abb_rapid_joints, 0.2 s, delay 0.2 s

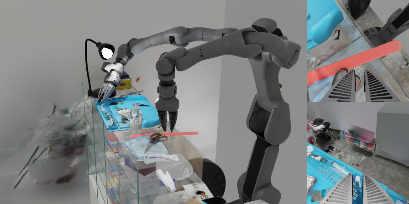R joints 26 -54 -120 -43 85 -21 50, 733 -403 34, 58 45 -68, 49 -86 -15, 23. L joints -47 24 136 -70 -46 -10 -72, 547 102 45, -12 -17 -98, -81 59 0, 22. Camera 1191 1560 768, -34 -87 -35, -93 36 0
T_ROB_R: MoveAbsJ [25.5,-54.1,-119.9,-43.2,85.3,-21.2,49.9], vmax, fine, tool0;
T_ROB_R: g_MoveTo 23.1;
T_ROB_L: MoveAbsJ [-47.3,23.8,135.9,-69.9,-46.3,-10.1,-71.8], vmax, fine, tool0;
T_ROB_L: g_MoveTo 22.3;

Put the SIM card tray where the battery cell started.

T_ROB_R: MoveAbsJ [23.9,-54.2,-119.4,-42.7,86.4,-20.4,50.0], vmax, fine, tool0;
T_ROB_R: g_MoveTo 17.8;
T_ROB_L: g_MoveTo 23.1;
